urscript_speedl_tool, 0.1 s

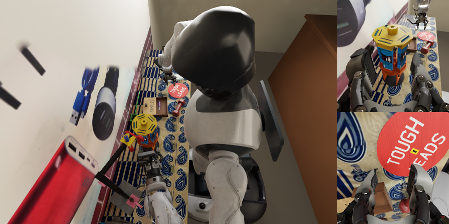R 22 987 962, 15 99 -1, 98 -15 -9, 52. L -89 729 313, -23 5 97, 97 0 23, 57. Camera 1055, 0 82 57, 100 0 0

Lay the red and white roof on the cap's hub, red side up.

speedl(in_tool([0.004, -0.078, 0.115, 0.00, 0.00, 0.00]), a=5) # right
rq_move(146) # right
speedl(in_tool([0.000, 0.000, 0.000, 0.00, 0.00, 0.00]), a=5) # left
rq_move(132) # left
